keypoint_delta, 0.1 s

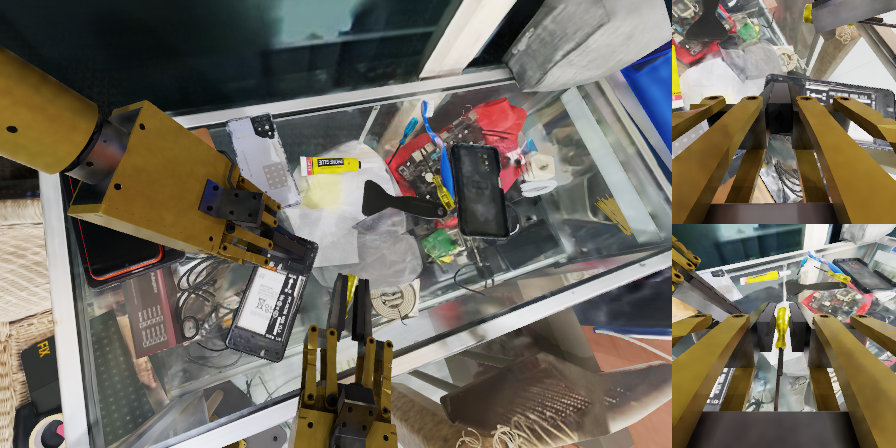R 82 355 24, 17 47 86, 98 1 -20, 13. L 14 388 78, 58 81 -9, -15 -1 -99, 0. Camera 414, 17 94 28, 98 -18 0

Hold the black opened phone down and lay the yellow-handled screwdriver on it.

R472506494501501499476500506 L499502500497501500497501500
